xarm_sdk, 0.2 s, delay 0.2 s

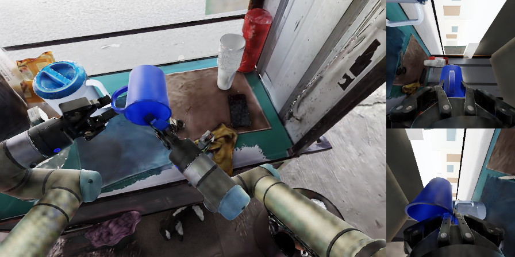R 448 105 1115, 74 67 5, 6 0 -100, 8. L 457 196 1171, 59 -81 -4, 0 -5 100, 50. Camera 150 -1 1607, 48 -2 -88, -3 -100 0
right.set_servo_cartesian([448.1, 105.0, 1115.2, -87.4, -2.2, -47.7])
right.set_gripper_position(81)
left.set_servo_cartesian([456.9, 196.3, 1170.6, 92.1, -1.6, 36.1])
left.set_gripper_position(483)

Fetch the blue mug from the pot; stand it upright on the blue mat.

right.set_servo_cartesian([448.3, 104.8, 1115.5, -87.4, -2.2, -47.7])
right.set_gripper_position(1)
left.set_servo_cartesian([465.6, 183.9, 1169.1, 92.2, -1.6, 36.1])
left.set_gripper_position(481)
